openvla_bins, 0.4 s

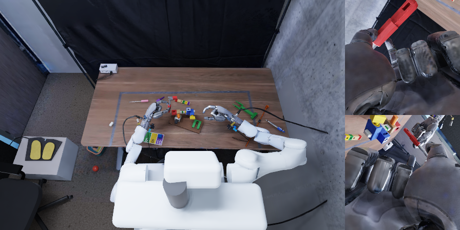R 203 1 1238, -94 29 17, 16 84 -53, 29, tips -51 -146 239, -48 -182 239, -25 -147 137, -3 -149 133, 15 -155 126. L -23 -56 1288, 95 -9 30, -24 -83 50, 17, tips -68 153 225, -69 180 226, -35 153 129, -16 156 127, 5 164 120. Camera 1321, -2 -48 -88

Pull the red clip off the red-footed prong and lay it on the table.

128 128 128 128 128 128 83 128 128 128 128 128 128 128 128 128 128 128 128 128 128 128 141 127 131 129 135 125 0 128 128 128 128 128 128 128 128 128 128 128 128 128 128 128
